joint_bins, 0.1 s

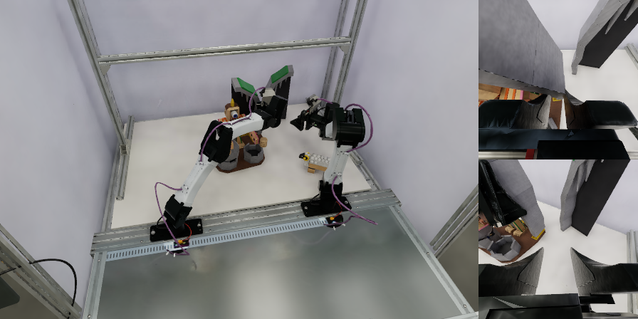R joints -16 90 37 45 -52 -7, 411 -291 161, 81 58 -8, 59 -81 0, 55. L joints -57 138 127 -17 -57 -22, 453 -126 177, 96 7 -27, 6 -100 -5, 24. Camera -687 178 999, 72 -13 -69, -18 -98 0

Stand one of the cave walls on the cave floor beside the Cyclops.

128 128 128 128 128 128 171 128 132 134 123 127 125 0
